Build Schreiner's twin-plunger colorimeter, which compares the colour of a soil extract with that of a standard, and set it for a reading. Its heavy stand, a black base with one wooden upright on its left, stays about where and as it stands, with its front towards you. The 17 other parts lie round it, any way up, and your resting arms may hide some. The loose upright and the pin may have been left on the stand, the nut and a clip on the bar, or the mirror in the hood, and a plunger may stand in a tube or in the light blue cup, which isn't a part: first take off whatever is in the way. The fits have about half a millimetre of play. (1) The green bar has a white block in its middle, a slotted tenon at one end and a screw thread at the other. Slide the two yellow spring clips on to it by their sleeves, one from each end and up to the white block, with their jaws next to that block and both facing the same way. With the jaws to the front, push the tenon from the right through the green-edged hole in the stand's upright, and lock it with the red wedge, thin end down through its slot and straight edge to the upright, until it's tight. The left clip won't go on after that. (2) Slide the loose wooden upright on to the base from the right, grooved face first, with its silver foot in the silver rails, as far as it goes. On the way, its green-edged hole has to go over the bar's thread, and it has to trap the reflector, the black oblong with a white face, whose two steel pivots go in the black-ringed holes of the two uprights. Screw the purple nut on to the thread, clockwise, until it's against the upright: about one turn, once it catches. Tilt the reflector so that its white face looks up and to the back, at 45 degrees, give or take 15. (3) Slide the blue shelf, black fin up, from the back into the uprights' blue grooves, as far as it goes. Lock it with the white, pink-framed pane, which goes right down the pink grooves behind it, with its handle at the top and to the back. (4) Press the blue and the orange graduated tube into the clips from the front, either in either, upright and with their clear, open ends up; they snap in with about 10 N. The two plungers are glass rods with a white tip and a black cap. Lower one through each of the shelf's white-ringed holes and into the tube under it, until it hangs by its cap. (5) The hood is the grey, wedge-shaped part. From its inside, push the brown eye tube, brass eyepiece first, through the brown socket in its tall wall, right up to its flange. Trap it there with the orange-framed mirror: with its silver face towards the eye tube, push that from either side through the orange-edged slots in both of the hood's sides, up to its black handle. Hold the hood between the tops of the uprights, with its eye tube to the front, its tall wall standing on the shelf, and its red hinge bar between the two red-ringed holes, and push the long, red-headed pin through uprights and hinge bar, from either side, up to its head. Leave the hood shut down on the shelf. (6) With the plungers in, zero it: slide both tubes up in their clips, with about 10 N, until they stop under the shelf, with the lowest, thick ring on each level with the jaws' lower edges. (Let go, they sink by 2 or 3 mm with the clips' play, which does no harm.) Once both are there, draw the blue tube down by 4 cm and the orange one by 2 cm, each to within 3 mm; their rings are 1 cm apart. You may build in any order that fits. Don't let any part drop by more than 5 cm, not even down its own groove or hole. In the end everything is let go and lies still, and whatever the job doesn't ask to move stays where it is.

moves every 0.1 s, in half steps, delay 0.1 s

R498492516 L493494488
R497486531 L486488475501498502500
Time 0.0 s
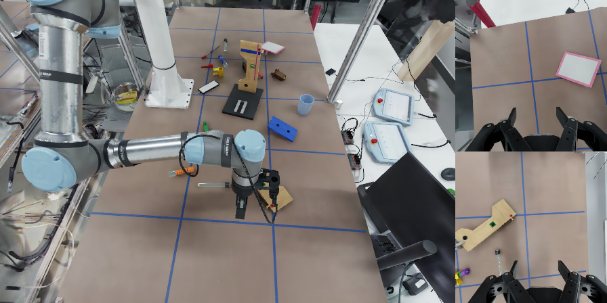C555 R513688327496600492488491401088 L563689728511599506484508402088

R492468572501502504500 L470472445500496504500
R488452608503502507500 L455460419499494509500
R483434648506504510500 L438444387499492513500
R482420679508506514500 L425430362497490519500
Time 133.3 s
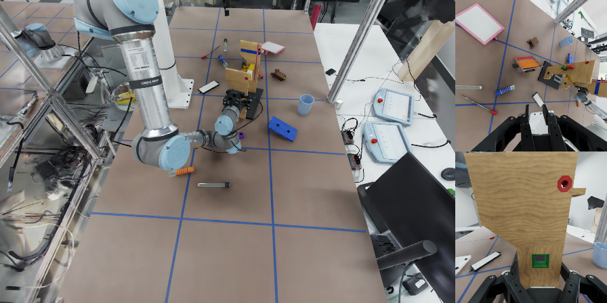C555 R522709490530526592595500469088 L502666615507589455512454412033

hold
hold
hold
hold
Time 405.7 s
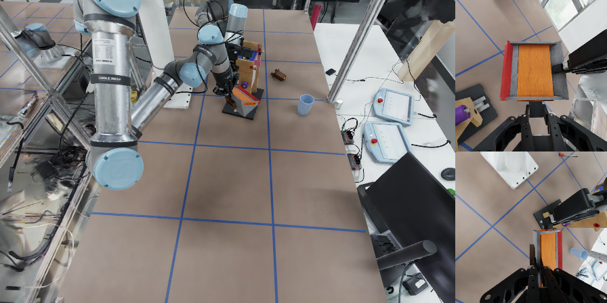C555 R506673449522595520572470562007 L499680474480583448436449443031

L501500502500500500470
L501500502500500500470
L501500502500500500470
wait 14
L498502501
L497502503
L494500507
L492500507
L491502510
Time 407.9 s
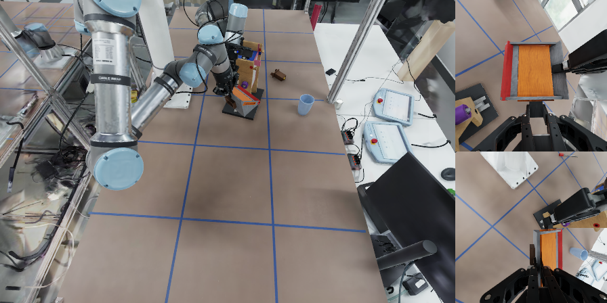C555 R506673449522595520572470562007 L500680474480583448435449443030

L489502511
L485504512
L484504515
L481504518
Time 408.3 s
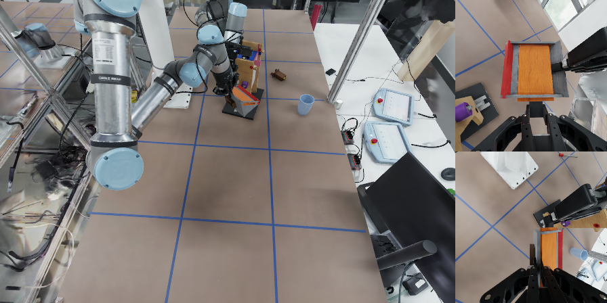C555 R506673449522595520572470562008 L499680476481583448435449443030

L478504520
L476504522
L475504523
L475504525
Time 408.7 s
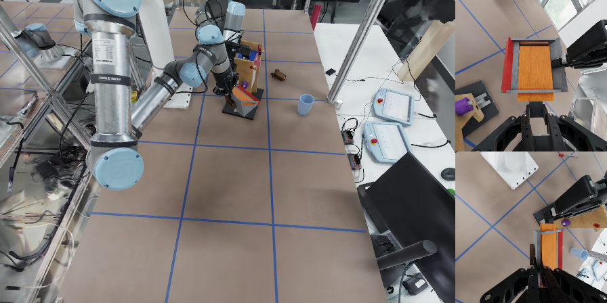C555 R506673449522596520572470562008 L497680478481583448435449443030

L475504525
L475504525
L475504525
L475504525
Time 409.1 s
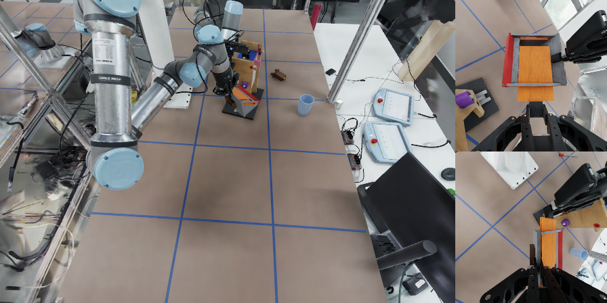C555 R506673449522596520572470562008 L495680481481583448435449443030

L473502525
L473502524
L473502524
L473502524
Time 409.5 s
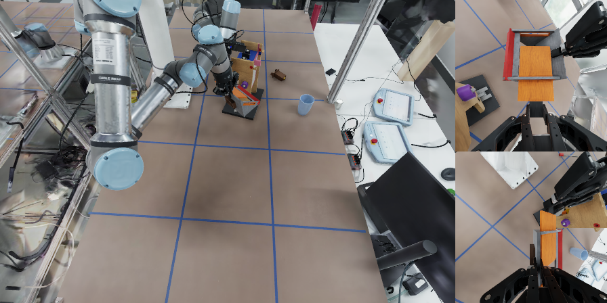C555 R506673449522596520572470562008 L492680484481583448435449443030

L473502524
L473502524
L473502524
L475502523
